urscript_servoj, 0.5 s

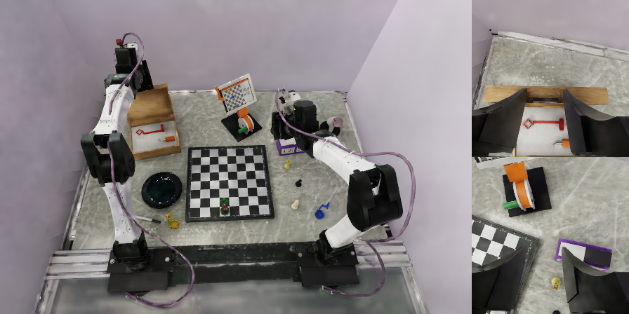R joints 15 90 60 -2 -5 -1, 429 -179 165, 79 29 -54, 33 -94 -2, 52. L joints 1 126 123 -32 -9 -6, 601 342 218, 80 17 -58, 21 -98 0, 52. Camera -173 22 953, 52 -4 -86, -4 -100 2
servoj([0.2537, 1.5732, 1.0400, -0.0433, -0.0831, -0.0185]) # right
rq_move(100) # right
servoj([0.0178, 2.2043, 2.1405, -0.5672, -0.1567, -0.1066]) # left
rq_move(99) # left

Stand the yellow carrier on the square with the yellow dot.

servoj([-0.0049, 1.9793, 1.8954, -0.5444, -0.1724, -0.1171]) # left
rq_move(98) # left
